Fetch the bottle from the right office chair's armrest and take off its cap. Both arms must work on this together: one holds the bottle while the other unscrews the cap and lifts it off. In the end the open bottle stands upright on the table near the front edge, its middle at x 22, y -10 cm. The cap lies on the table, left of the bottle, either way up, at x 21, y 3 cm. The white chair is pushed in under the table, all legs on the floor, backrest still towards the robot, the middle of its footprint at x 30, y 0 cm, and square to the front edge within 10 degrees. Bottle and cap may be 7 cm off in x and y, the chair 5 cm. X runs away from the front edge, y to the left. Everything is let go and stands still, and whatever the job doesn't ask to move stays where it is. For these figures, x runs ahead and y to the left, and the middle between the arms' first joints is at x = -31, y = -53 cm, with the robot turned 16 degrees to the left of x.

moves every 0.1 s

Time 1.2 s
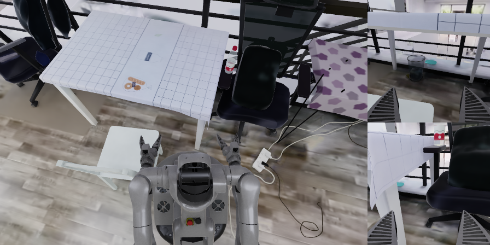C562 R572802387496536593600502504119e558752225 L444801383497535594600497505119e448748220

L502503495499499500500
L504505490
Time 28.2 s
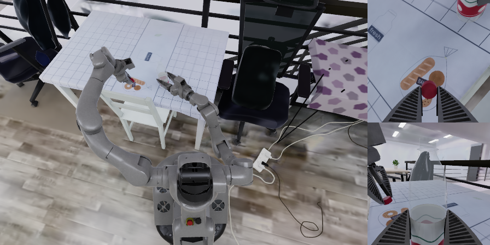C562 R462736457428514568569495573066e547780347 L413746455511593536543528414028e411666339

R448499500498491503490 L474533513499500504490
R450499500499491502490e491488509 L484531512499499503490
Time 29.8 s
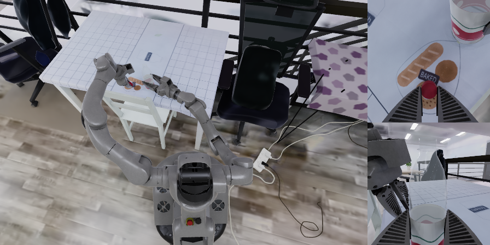C562 R440743458421513560560499580066e543777349 L408760460507593535542529414028e413671346

R499499499
hold
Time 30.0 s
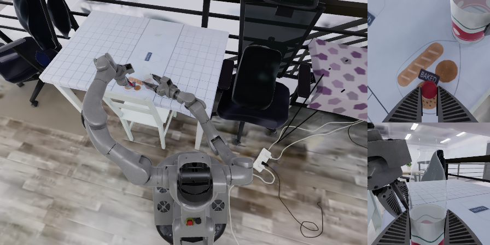C562 R440742457421513560560499580066e543777349 L408760460507593535542529414028e413671346

hold
R500501500 L500501500
R500502500 L500502500
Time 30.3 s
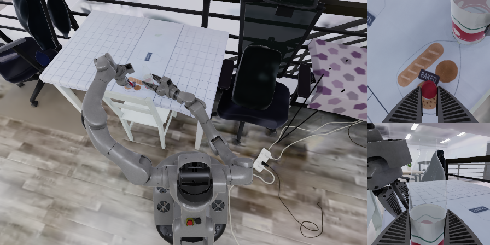C562 R440742457421513560560499580066e543777349 L408760460507593535542529414028e413671346

R500504500 L500503500
R500505500 L500504499
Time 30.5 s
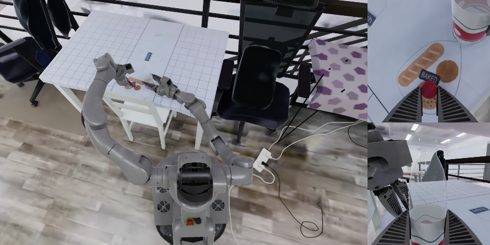C562 R440742457421512560560499580066e543777349 L408760460507593535542529414028e413671346

R500507500 L501506499
R500507500 L501506499
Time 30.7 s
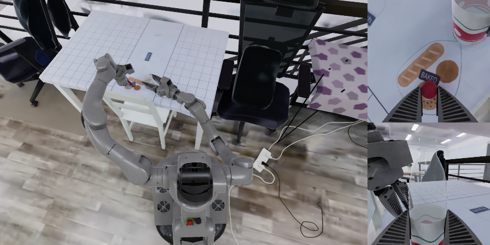C562 R440743457421512559560499580066e544777348 L408761460507593535542529414028e412671346

R501508501 L500506499
R501508501 L500506499
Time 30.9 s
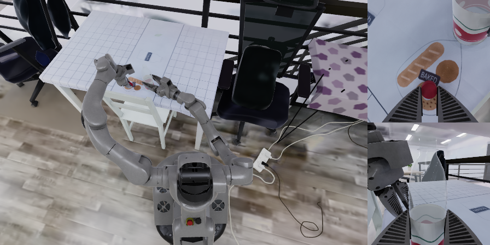C562 R440743457420512559560499580066e544777348 L408761461507593535542529414028e412671346

R501508501 L501507498
R500508501e506502501 L501507498
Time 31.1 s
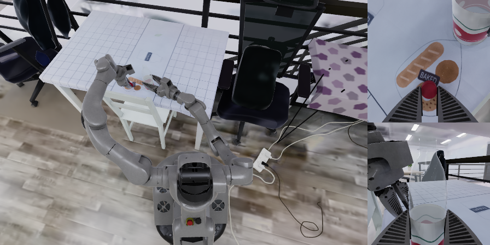C562 R440744457420512559560499580066e544778348 L408762460507593536542529414028e412671346

R500509501e507502501 L500506498e504497501
R501510501 L500506499e505497501
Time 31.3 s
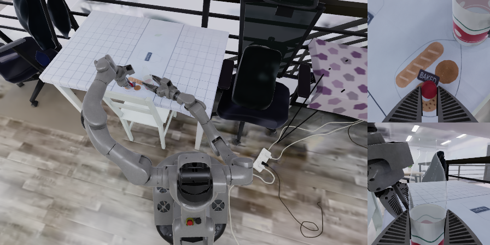C562 R439744457420511559560499580066e545778348 L408762460508593536542529414028e413671346

R500500500500500500490 L500500500
hold
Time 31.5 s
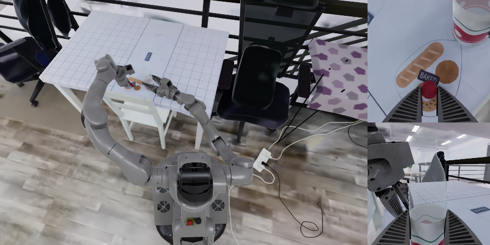C562 R439744457420511559560498580066e546778348 L408762461507593536542529414028e414671346

L500500499
L501501498
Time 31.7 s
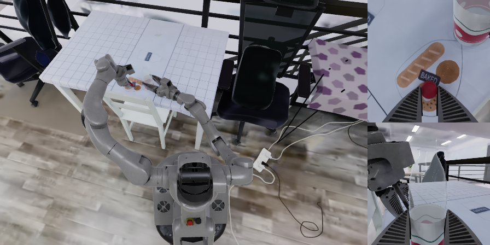C562 R439744457420511559560498580066e546778348 L408762461507593536542529414028e414670347

L501502498
L500502498
R500501500500500500531 L500501498500500500524
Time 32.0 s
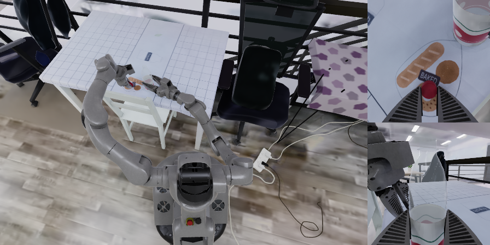C562 R439744457420511559560498580067e546778348 L408762461507593535542529414029e414670346

R501501499500500500531 L500501498500500500524
R501501499500500500527 L500499499500500500522
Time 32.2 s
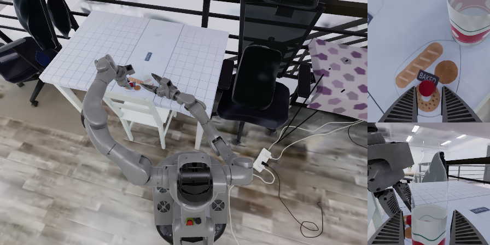C562 R440743457420511559560498580092e546778348 L408762460508593535542529414048e413670346

R502502499500500500505 L499498499500500500505
R505502497 L499495497
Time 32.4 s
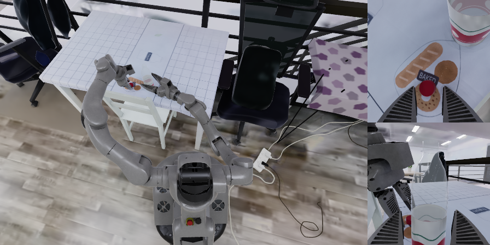C562 R440743456420511559560498580094e546778348 L408762460508593535542529414051e413670346

R508501494 L498491497
R516500490 L498481494
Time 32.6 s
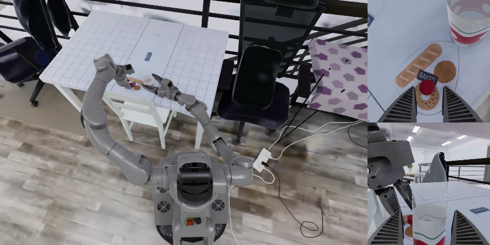C562 R442743455420511559560498580094e547779347 L408760459508593535542529414051e413669345

R523499486 L496473492
R532497484 L496464492
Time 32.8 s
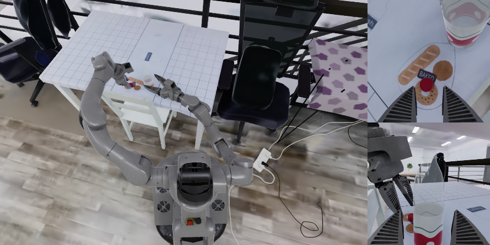C562 R447741452420510559560498580094e550781346 L408754457509593535542528414051e414667343

R537497484 L495460492
R540496486 L496467495
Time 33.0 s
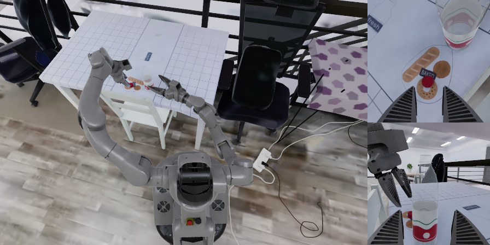C562 R454739449420510559560498580094e553783346 L408747456509593535542528414051e414665342

R540496487 L496477497
R531498491 L497488499
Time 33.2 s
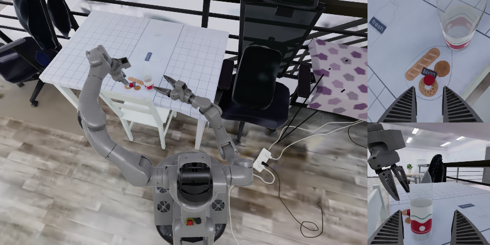C562 R462738447420510559560498580094e557784345 L407743455508593535542529414051e415664341

R520501494 L498495500e508493499
R510502497 L499498500e507494500
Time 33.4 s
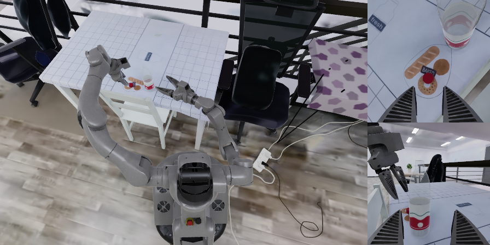C562 R465738446420511559560498580094e559784345 L407744454508594534542528414051e416663341

R504502499 L501494503
R501502499 L501496503
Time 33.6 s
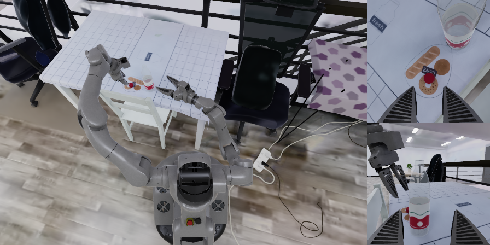C562 R465738446420511559560498580094e559784345 L407743455508593535542529414051e417663341

R501502499 L501498502
R501501500
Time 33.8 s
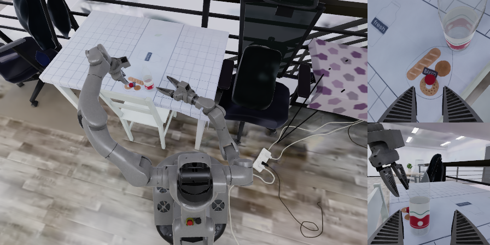C562 R465738446420511559560498580094e559784345 L407742455508593535542529414051e417663341

hold
hold
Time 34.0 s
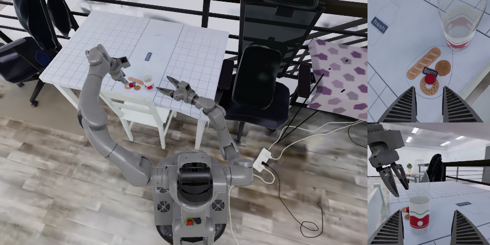C562 R466738446420511559560498580094e559784345 L407743455508593535542529414051e417663341

hold
hold
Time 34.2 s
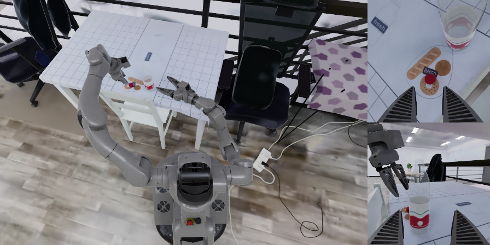C562 R466738446420511559560498580094e559784345 L407743455508593535542529414051e417663341

hold
hold
